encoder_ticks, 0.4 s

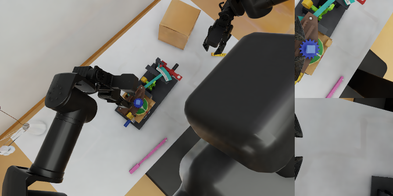R joints -59 -79 108 -104 0 8 44, 222 -387 134, -16 15 -98, 96 25 -12, 33. L joints -54 42 -77 -105 -5 5 -82, 294 52 260, -38 -25 -89, -59 80 2, 27. Camera 140 119 1049, 14 -14 -98, -70 -71 0
1373,1150,3282,859,2051,2137,2545,33,1437,2523,1176,849,1989,2109,1116,27

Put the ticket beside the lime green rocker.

1452,1127,3236,808,1787,2433,2367,34,1436,2523,1173,848,1989,2110,1118,27
